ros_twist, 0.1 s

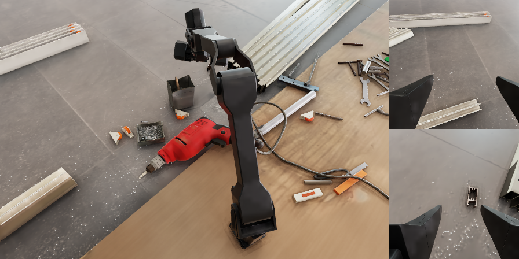R 580 -419 65, 55 -38 -74, -61 -79 -4, 54. L 356 230 295, 77 -1 -64, 0 -100 1, 86. Camera -81 -45 651, 53 -27 -81, -46 -89 0

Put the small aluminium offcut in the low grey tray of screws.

right_twist: {linear: {x: -0.018, y: -0.068, z: -0.080}, angular: {x: 0.09, y: 0.24, z: -0.28}}
right_gripper: {position: 0.054}
left_twist: {linear: {x: 0.000, y: 0.000, z: 0.000}, angular: {x: 0.00, y: 0.00, z: 0.00}}
left_gripper: {position: 0.086}
